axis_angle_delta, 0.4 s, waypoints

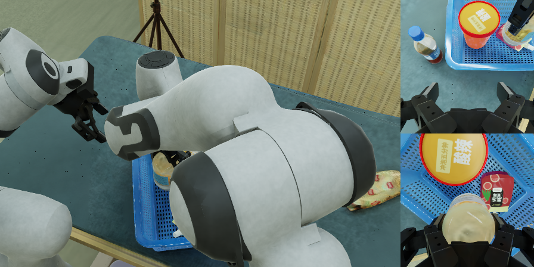R 328 95 183, -1 -1 -100, -27 -96 1, 63. L 357 283 211, 26 -42 -87, -86 -52 -1, 85. Camera -225 -236 1062, 59 26 -77, 40 -91 0

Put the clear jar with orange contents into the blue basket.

right position: 0.2 0.2 -6.1; rotation: 0.30 -0.20 -0.93 1.3; gripper: 2.4
left position: 0.0 0.0 0.0; rotation: -0.59 -0.39 -0.70 0.4
